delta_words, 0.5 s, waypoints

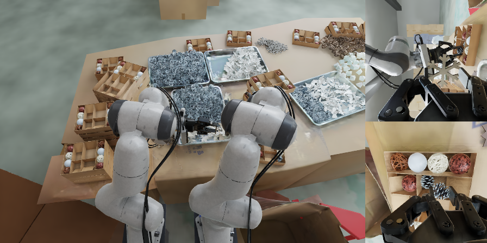R 429 1094 564, -3 97 -23, 14 23 96, 33. L 155 970 583, 99 0 -14, 0 100 -1, 60. Camera 1142, -2 84 54, 100 2 0

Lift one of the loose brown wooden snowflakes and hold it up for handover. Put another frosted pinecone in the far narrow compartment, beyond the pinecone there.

R down 5 away 3 tipaway 1 close 33 L right 0 tipaway 0 close 41
